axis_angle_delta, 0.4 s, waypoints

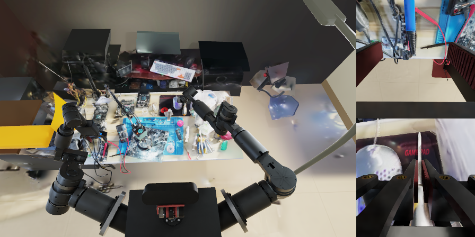R 765 -91 28, 57 -8 -82, -15 -99 -1, 5. L 370 470 168, 0 1 -100, 2 -100 -1, 86. Camera -108 -28 1204, 52 0 -86, -2 -100 -1

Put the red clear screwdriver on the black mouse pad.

right position: 0.0 0.1 0.0; rotation: 0.48 0.81 -0.33 0.7; gripper: 1.9
